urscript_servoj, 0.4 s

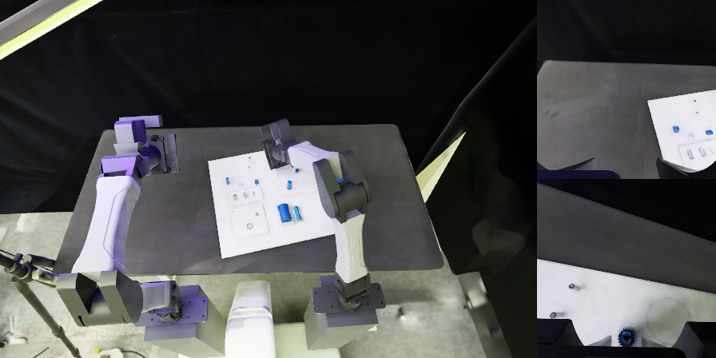R joints 19 117 79 -11 0 0, 469 -83 34, 62 22 -75, 34 -94 0, 36. L joints 0 72 73 -42 1 0, 337 248 234, 75 -1 -66, -1 -100 0, 73. Camera -196 -26 926, 56 -2 -83, -6 -100 -2
servoj([0.3385, 2.0370, 1.3819, -0.1930, -0.0022, -0.0020]) # right
rq_move(131) # right
servoj([0.0024, 1.2586, 1.2742, -0.7355, 0.0103, 0.0036]) # left
rq_move(3) # left

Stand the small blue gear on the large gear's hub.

servoj([0.3380, 2.0390, 1.3848, -0.1832, -0.0061, -0.0047]) # right
